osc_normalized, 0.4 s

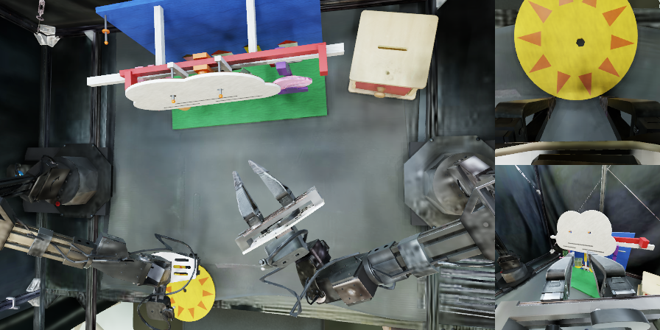R 17 -77 326, 82 54 17, 55 -83 0, 24. L -205 157 11, -17 0 -99, -2 100 0, 57. Camera 1 -209 875, 5 23 -97, 1 -97 -23

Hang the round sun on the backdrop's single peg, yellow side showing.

[0.000, 0.000, 0.000, 0.000, 0.000, 0.000, 0.22, -0.017, 0.001, 0.000, 0.000, 0.000, 0.000, -0.82]
